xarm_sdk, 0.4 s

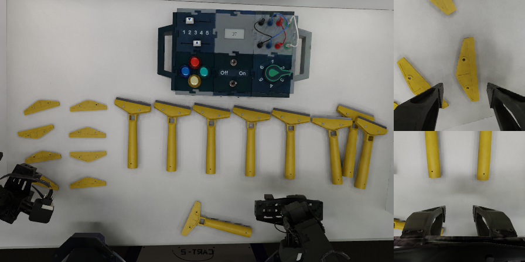R 192 -214 113, -1 0 -100, -2 -100 0, 44. L 212 455 48, 1 1 -100, -90 43 -1, 51. Camera 431 -9 875, -8 1 -100, 0 -100 -1
right.set_servo_cartesian([192.3, -213.9, 112.9, -179.8, 0.7, -0.9])
right.set_gripper_position(523)
left.set_servo_cartesian([211.6, 454.8, 47.7, -179.5, 0.7, -115.7])
left.set_gripper_position(609)

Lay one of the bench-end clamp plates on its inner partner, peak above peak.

right.set_servo_cartesian([192.5, -213.8, 113.0, -179.7, 0.7, -0.8])
right.set_gripper_position(529)
left.set_servo_cartesian([208.5, 456.4, 35.2, -179.9, 0.2, -108.4])
left.set_gripper_position(626)
